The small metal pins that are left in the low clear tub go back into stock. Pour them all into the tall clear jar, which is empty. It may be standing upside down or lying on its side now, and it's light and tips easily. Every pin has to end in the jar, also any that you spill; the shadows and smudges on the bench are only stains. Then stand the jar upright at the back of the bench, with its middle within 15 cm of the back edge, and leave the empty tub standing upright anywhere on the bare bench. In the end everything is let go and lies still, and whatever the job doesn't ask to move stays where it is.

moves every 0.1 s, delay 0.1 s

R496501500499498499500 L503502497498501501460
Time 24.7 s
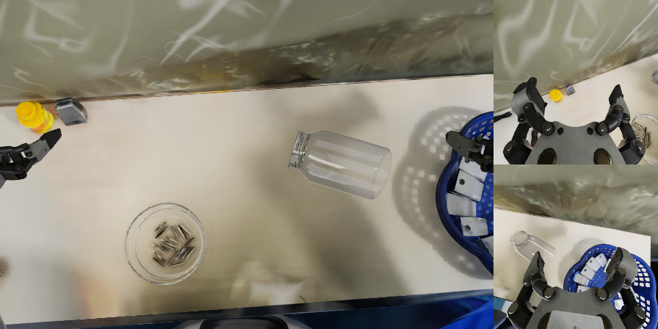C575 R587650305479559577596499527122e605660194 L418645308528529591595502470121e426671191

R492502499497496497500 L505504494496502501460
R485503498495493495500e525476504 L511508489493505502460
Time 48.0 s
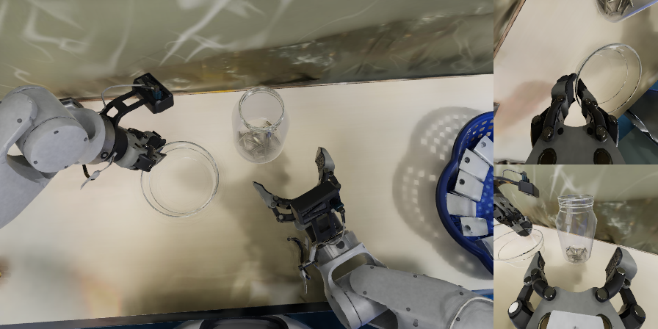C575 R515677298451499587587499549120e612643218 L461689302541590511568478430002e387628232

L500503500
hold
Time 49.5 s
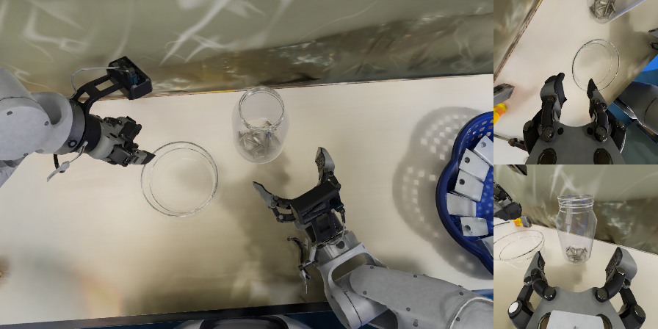C575 R515677298451499587587499549120e612643218 L456673301543590510568476430040e382621231

L499496500
hold
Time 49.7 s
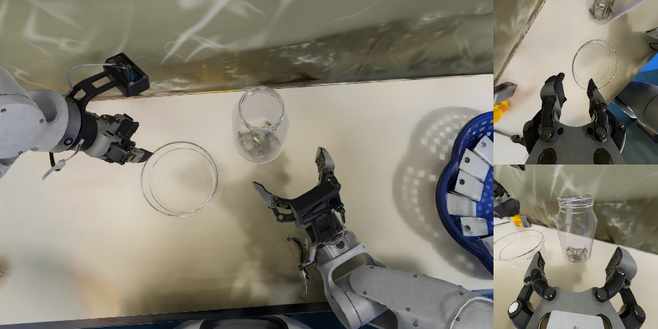C575 R515677298451499587587499549120e612643218 L455672301542590510568476430040e382619231

hold
hold
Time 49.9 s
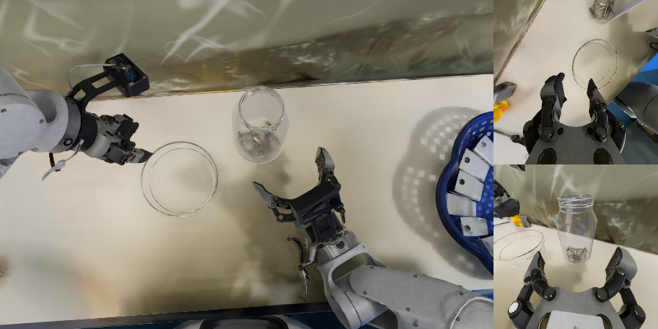C575 R515677298451499587587499549120e612643218 L455671301542590510568476430040e382619231

hold
hold
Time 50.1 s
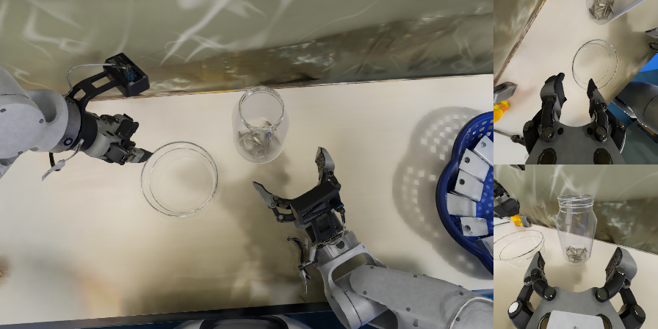C575 R515677298451499587587499549120e612643218 L455671301542590510568476430040e382619231

hold
hold
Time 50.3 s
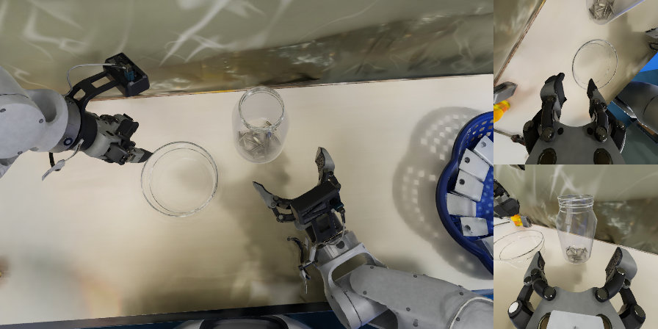C575 R515677298451499587587499549120e612643218 L455671301542590510568476430040e382619231

hold
hold
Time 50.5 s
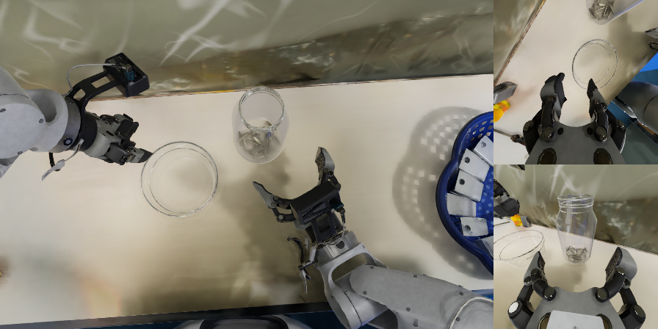C575 R515677298451499587587499549120e612643218 L455671301542590510568476430040e382619231

hold
hold
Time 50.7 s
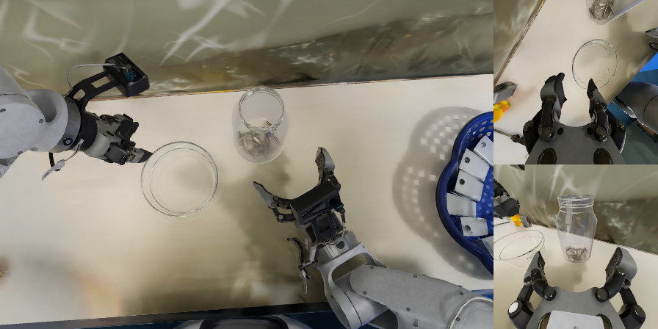C575 R515677298451499587587499549120e612643218 L455671301542590510568476430040e382619231

hold
hold
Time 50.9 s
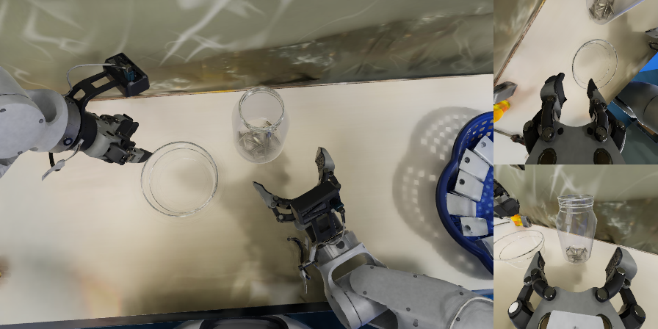C575 R515677298451499587587499549120e612643218 L455671301542590510568476430040e382619231

done
